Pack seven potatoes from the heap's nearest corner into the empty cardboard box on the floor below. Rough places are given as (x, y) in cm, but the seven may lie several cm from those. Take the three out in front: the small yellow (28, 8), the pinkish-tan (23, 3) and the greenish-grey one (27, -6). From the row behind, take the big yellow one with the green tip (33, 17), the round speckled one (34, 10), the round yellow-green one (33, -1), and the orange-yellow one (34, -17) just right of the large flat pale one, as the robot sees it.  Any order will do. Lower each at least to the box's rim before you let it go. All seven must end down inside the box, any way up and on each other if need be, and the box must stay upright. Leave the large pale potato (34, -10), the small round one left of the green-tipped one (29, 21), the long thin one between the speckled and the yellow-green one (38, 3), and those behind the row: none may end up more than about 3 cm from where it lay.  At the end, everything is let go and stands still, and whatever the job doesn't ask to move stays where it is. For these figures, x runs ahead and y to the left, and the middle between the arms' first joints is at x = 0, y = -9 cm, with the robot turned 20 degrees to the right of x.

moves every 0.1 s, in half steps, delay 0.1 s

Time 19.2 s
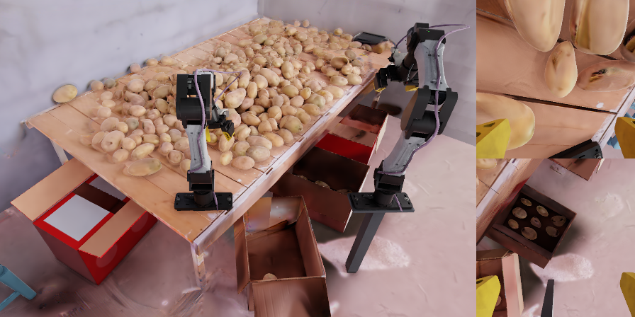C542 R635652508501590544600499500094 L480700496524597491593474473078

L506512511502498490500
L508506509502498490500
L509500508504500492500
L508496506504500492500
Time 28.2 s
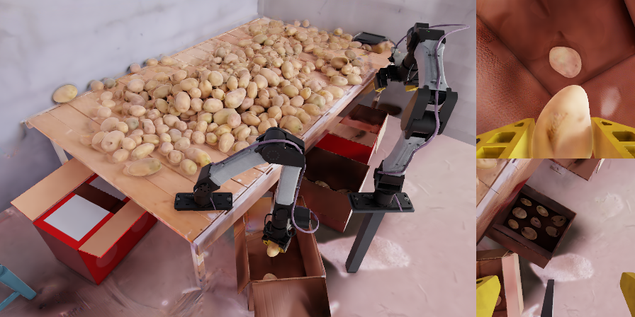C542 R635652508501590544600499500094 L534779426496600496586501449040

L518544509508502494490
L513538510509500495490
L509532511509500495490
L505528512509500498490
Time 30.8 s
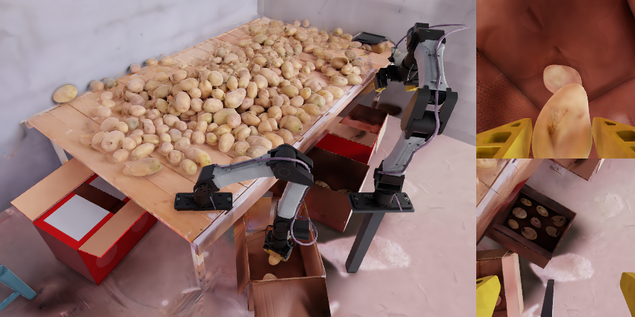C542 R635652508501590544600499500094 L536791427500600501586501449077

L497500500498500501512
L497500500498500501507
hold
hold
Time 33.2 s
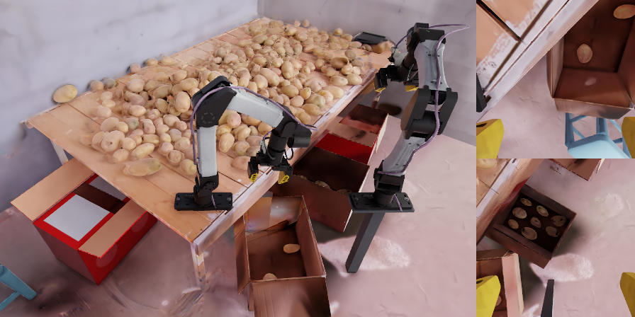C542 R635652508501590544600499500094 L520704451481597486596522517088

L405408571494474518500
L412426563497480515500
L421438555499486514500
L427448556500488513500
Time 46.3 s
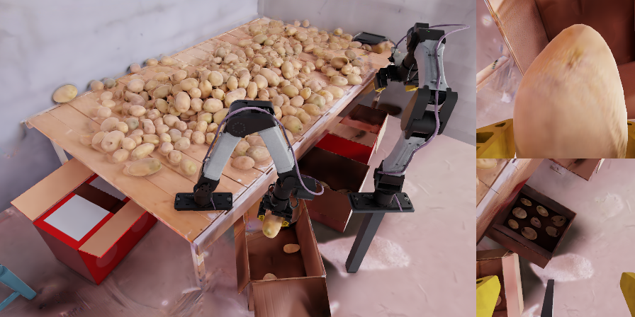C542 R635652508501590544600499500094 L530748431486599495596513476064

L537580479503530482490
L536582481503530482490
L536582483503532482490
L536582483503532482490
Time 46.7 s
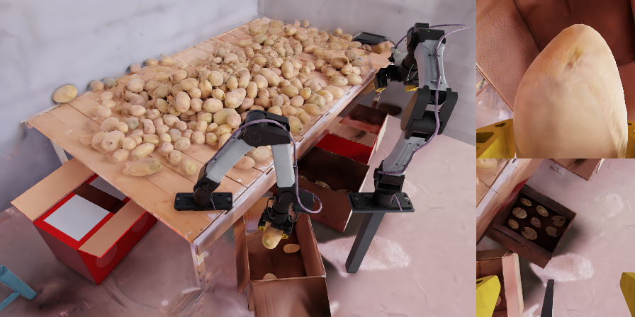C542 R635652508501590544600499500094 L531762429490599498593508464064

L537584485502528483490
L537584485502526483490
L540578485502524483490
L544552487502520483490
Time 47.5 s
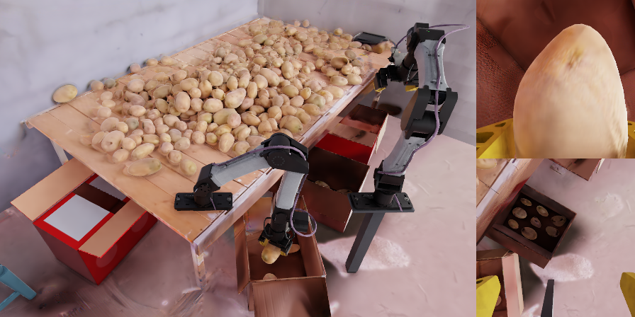C542 R635652508501590544600499500094 L534784428497600499587502451064

L518530490502506496490
L519524492502506496490
L521520491502506496490
L521520491502506496490
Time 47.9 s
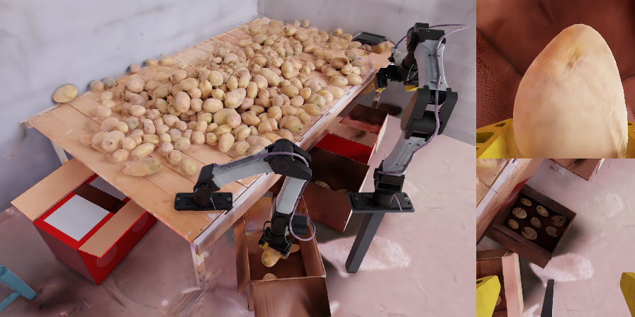C542 R635652508501590544600499500094 L534788428497600499587502451064

L518520490502504496490
L516518492
L514512491
L515508490
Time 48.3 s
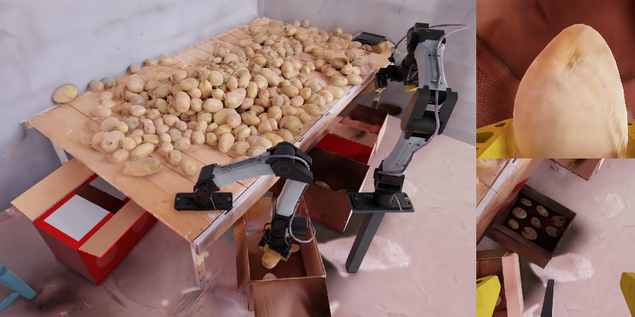C542 R635652508501590544600499500094 L534790428498600499587501451064

L516506492
L516506492
L514504491
L514504491
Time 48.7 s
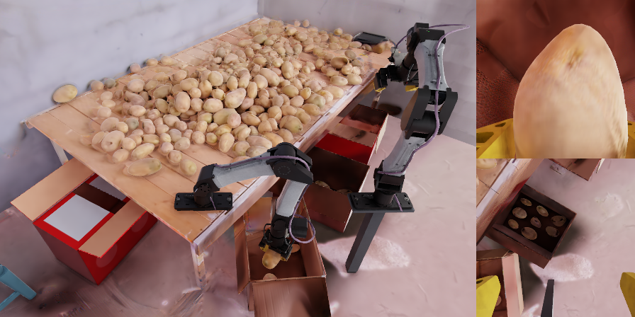C542 R635652508501590544600499500094 L535791428499600499587501450064

L509502492
L505502496
hold
L494502502
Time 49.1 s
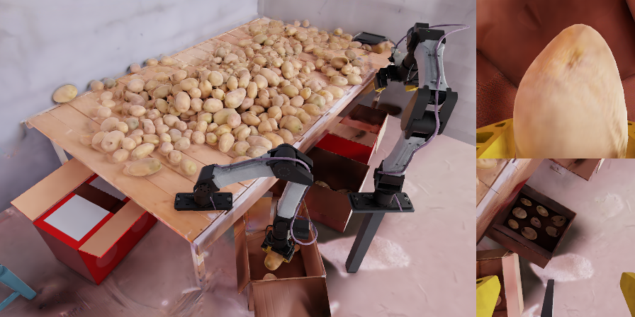C542 R635652508501590544600499500094 L537791427500600499586499449064

L494500502
hold
hold
hold
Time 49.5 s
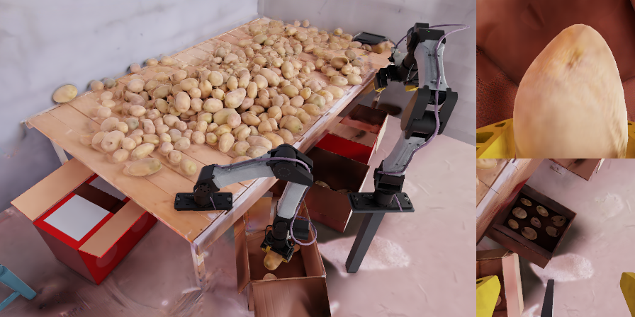C542 R635652508501590544600499500094 L536791427499600500586501449064

hold
hold
L502500499500500500514
L502500499500500500513
L502500499500500500512
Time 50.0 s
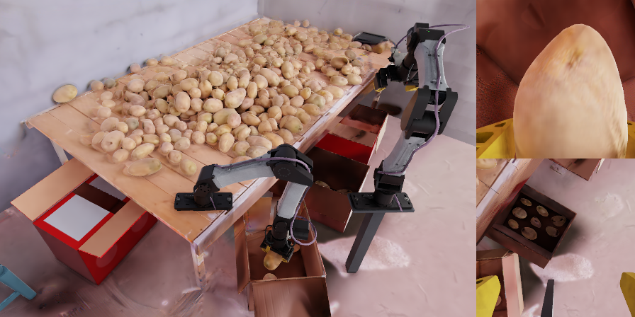C542 R635652508501590544600499500094 L536791427499600500586501449075

hold
hold
hold
L500450500
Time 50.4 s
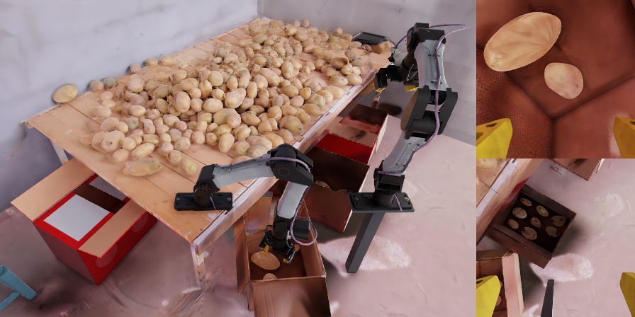C542 R635652508501590544600499500094 L536791427499600500586501449075

L498400501
L501356504503512500500
L507340505506522501500
L500344510509534505500
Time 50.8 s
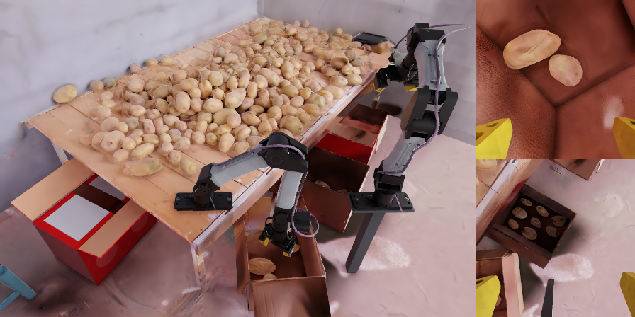C542 R635652508501590544600499500094 L538773427501600500584499446075

L474352519514540514500
L452356527517546520500
L444358533519548523500
L439358540519548523500
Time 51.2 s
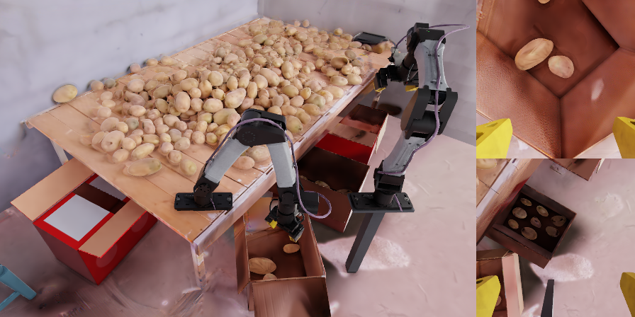C542 R635652508501590544600499500094 L539748429502600506573503431075

L439358545519550523500
L442358553518550522500
L448356559518550519500
L440364575517548517500
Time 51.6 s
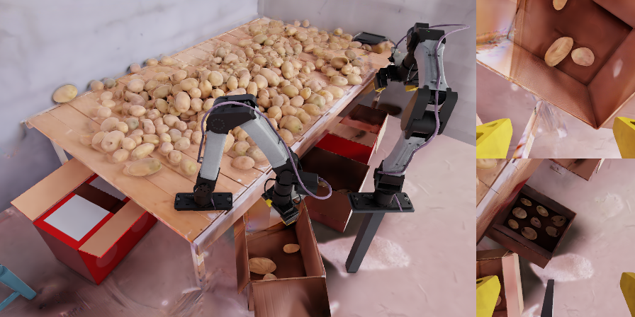C542 R635652508501590544600499500094 L533726434498599514554513417075

L432370585518548519500
L423384598518550519500
L419394603518552519500
L424422599516548516500
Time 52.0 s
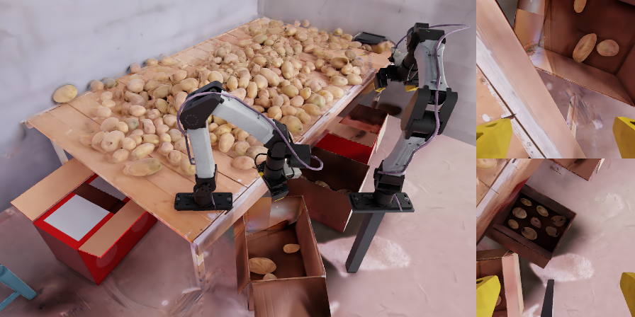C542 R635652508501590544600499500094 L523707448497597523535522409075

L433444589514544514500
L443462578511542514500
L443480576510540512500
L445494572509538511500
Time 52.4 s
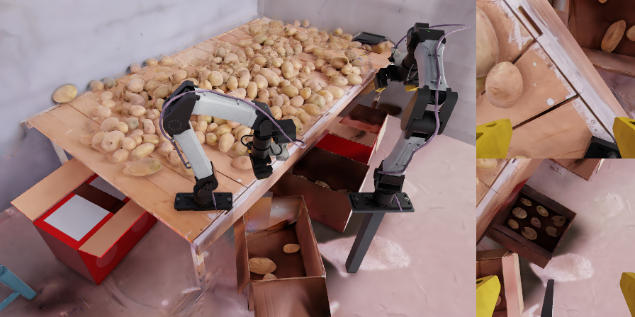C542 R635652508501590544600499500094 L514699462497596529519529406075

L453500565508536509500
L471500553507532505500
L483502545507528502500
L491504539507524499500
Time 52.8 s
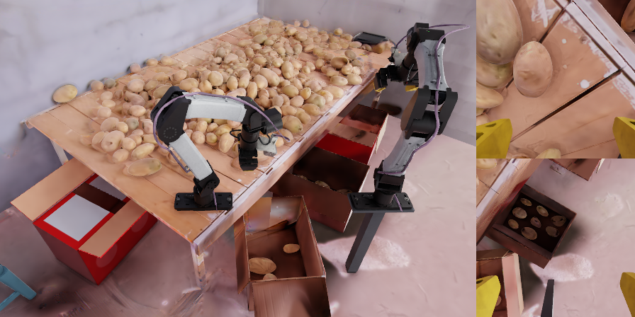C542 R635652508501590544600499500094 L505699470494595531505531405075

L495506535507520496500
L499506530506516495500
L502504527506514492500
L503502526506510492500
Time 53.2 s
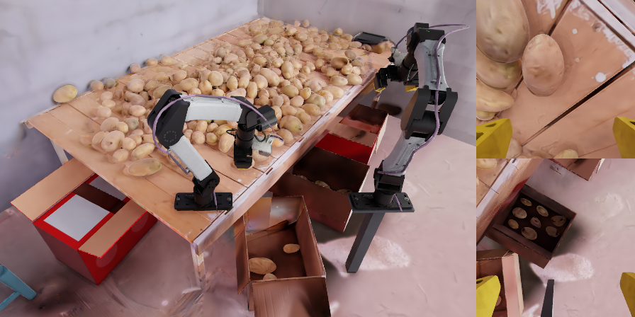C542 R635652508501590544600499500094 L502701473494594532497532405075

L505502525506510492500
L504502523505508493500
L504502520505508493500
L507502515504506492500
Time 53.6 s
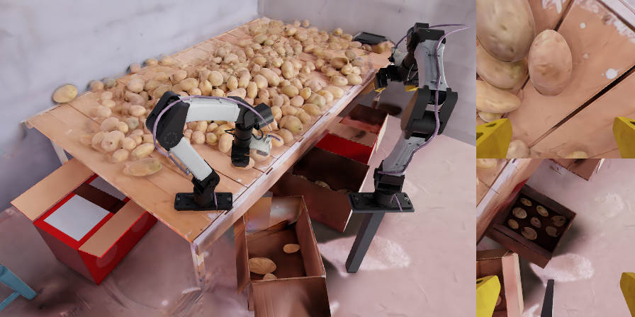C542 R635652508501590544600499500094 L501701476494594533493533406075

L510500512504504492500
L510500510502502490500
L512500508502500490500
L512500508502500490500
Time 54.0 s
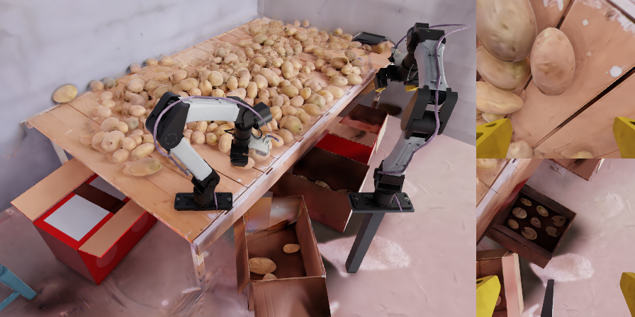C542 R635652508501590544600499500094 L501701476495594534492533406075

L511500507502500490500
L509500505502500490500
L508500504502500493500
L507500502
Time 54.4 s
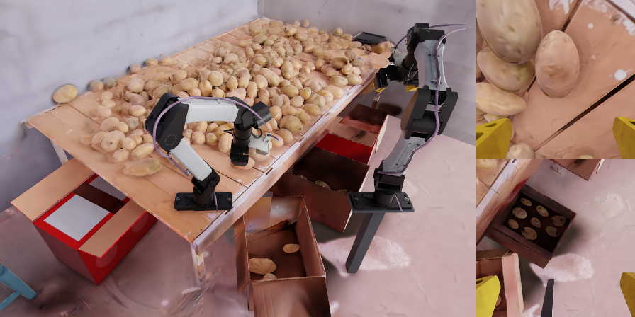C542 R635652508501590544600499500094 L501701477498593536493535407075

L504500499
hold
hold
hold
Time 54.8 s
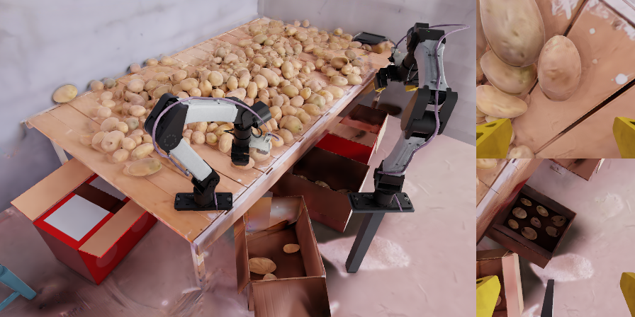C542 R635652508501590544600499500094 L502701478499593536493536407075

L502528509498498501494
L502554519500496503494
L503572526
L506556526
L514540530505498496500
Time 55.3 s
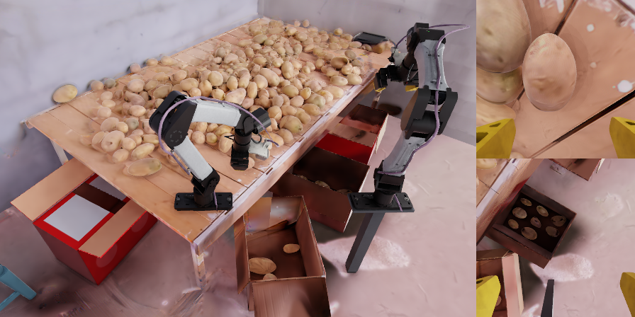C542 R635652508501590544600499500094 L501711479494594533494533406070

L517530530506500495500
L510530525505500496500
L507528521
L506522516
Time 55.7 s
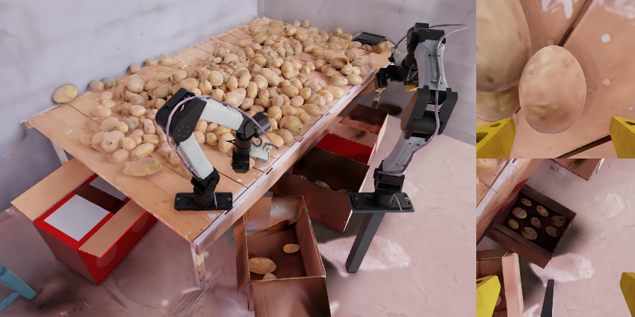C542 R635652508501590544600499500094 L502716482495594535495534406070

L507520515
L505518512
L502518512
L502518512
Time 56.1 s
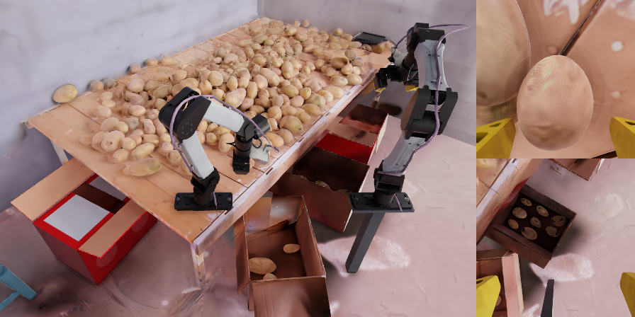C542 R635652508501590544600499500094 L502719483496593535495535407070

L500516510
L501510507
L501506504
L501504504
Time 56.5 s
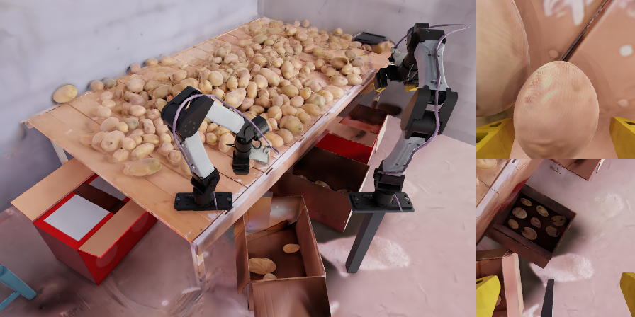C542 R635652508501590544600499500094 L503720484497593536495536407070

L500504503
L498504501
hold
hold
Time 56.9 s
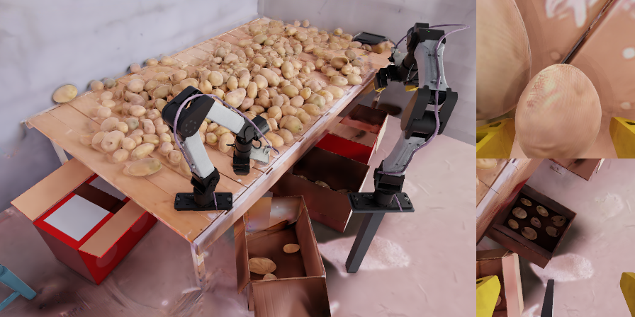C542 R635652508501590544600499500094 L503721485497593536495535407070

hold
L500500500500500500460
L500500500500500500460
L499500498500500500460
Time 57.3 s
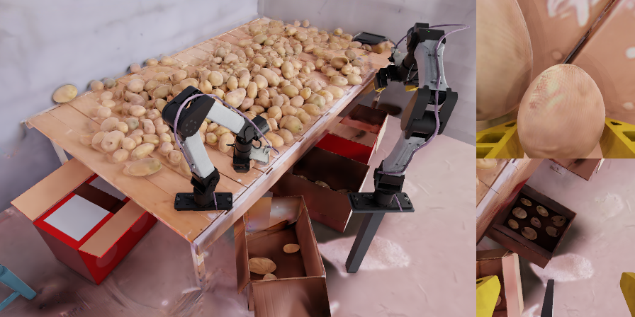C542 R635652508501590544600499500094 L503721485497593536495536407050

L499502498498500501460
L499502498498500501460
L497502497498500501460
L500474484
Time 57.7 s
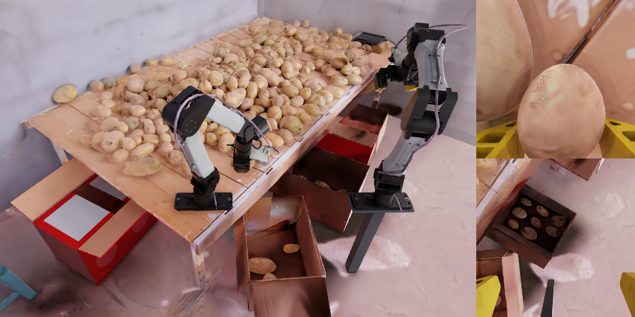C542 R635652508501590544600499500094 L502720484496594535494535406050

L504448471
L522424442497498500490
L546408423499496496490
L552424418496492495490
L539446421494486499490
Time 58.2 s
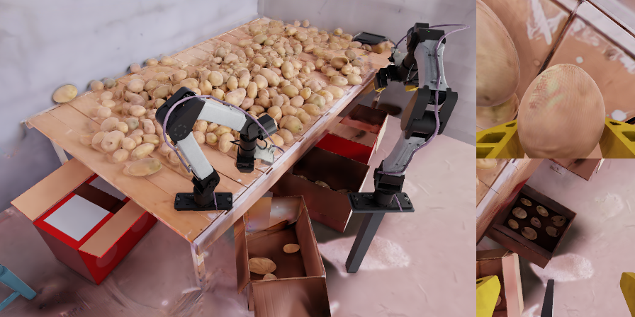C542 R635652508501590544600499500094 L510711473500595533490532406050

L525462427494480502490
L529476429494480502490
L537484428494482499490
L542490429495482497490
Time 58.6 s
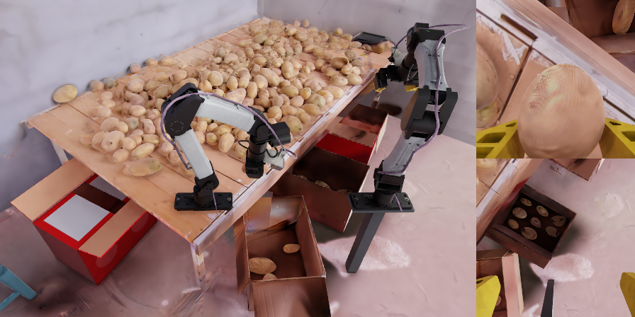C542 R635652508501590544600499500094 L516708461497596528492528404050

L546502431495484494490
L546512433495484494490
L547520435495484494490
L551532439494484492490
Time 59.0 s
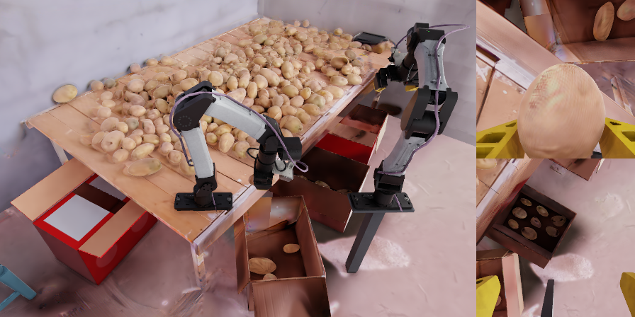C542 R635652508501590544600499500094 L520712449493597524495524403050

L557538443493486488490
L558544447494486487490
L554552453493488485490
L551560455493490488490
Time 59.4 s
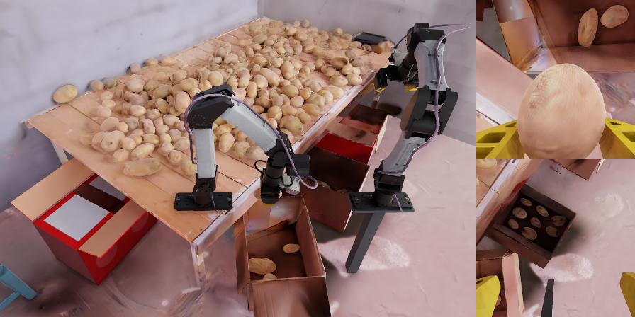C542 R635652508501590544600499500094 L526721441493598520499520402050

L548566458493490488490
L538574461492492491490
L533578465492492491490
L530578467492494491490
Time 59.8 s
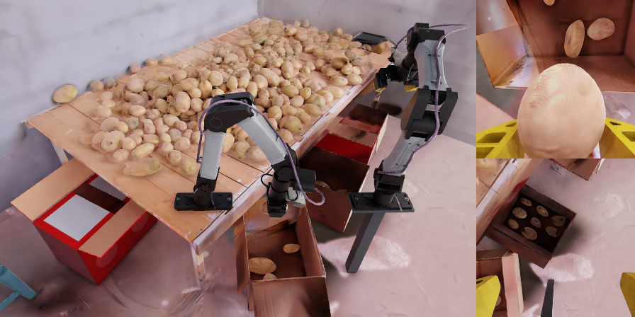C542 R635652508501590544600499500094 L530733435493599515503515401050

L531580469491494489490
L531582472491494489490
L530582473491494489490
L529584476491494489490
